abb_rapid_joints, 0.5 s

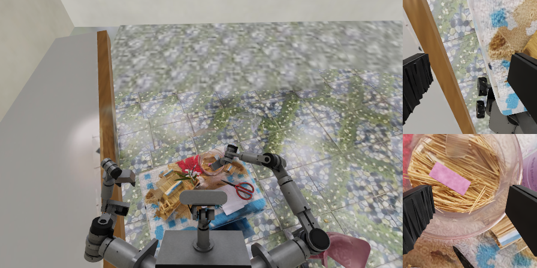R joints 47 83 -46 -48 100 42 40, 553 -90 95, 38 12 -92, 50 -86 10, 68. L joints 1 61 -89 -112 -38 147 -42, 362 449 215, 4 -1 -100, 3 -100 1, 72. Camera -89 -5 1411, 56 2 -83, 1 -100 -1
T_ROB_R: MoveAbsJ [47.5,82.6,-46.3,-48.0,99.5,42.4,40.1], vmax, fine, tool0;
T_ROB_R: g_MoveTo 68.3;
T_ROB_L: MoveAbsJ [1.3,60.8,-89.4,-112.3,-38.1,147.0,-42.0], vmax, fine, tool0;
T_ROB_L: g_MoveTo 71.8;

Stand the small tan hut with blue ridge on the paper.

T_ROB_R: MoveAbsJ [55.6,75.6,-58.4,-59.5,117.6,33.2,11.9], vmax, fine, tool0;
T_ROB_R: g_MoveTo 68.2;
